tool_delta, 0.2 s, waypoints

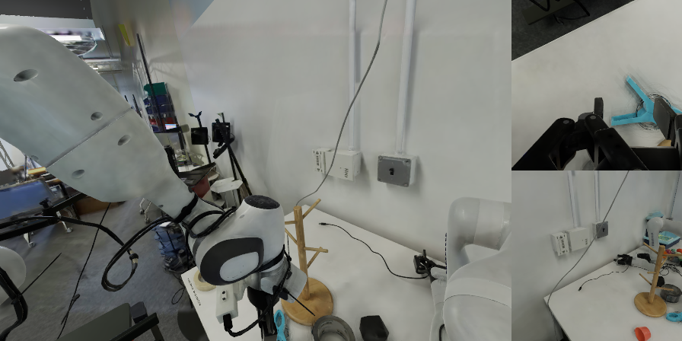R -60 522 335, -12 99 -3, -17 1 99, 52. Camera 641, -5 32 94, 99 15 0

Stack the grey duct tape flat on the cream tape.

R469489501498497508500
